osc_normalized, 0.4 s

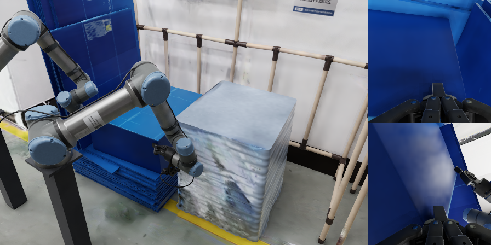R 469 -448 496, 18 98 -8, -91 19 36, 0. L 426 -10 499, 56 16 -81, -27 96 1, 0. Camera -507 -1305 1463, 70 48 -54, 57 -82 1

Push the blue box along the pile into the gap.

[0.019, 0.002, 0.008, 0.002, -0.015, 0.001, 1.00, 0.017, 0.002, 0.008, -0.003, -0.006, 0.011, 1.00]
